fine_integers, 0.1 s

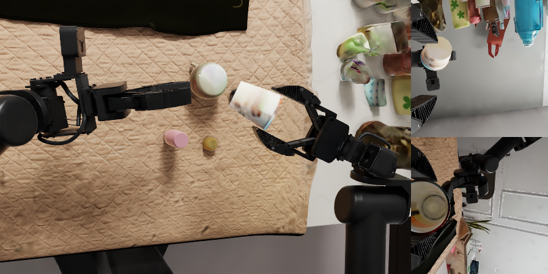R 295 -152 273, 39 90 -19, 92 -37 16, 73. L 320 -4 262, 14 -93 34, -16 32 93, 76. Camera 301 205 870, -9 -37 -92, 4 -93 37
29537,-15163,27347,-16121,-12498,-14801,7347,32020,-431,26197,12215,271,2315,7625

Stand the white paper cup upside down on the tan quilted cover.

31758,-10776,29309,-14160,-13020,-15556,7126,31988,-430,26161,12216,282,2309,7558
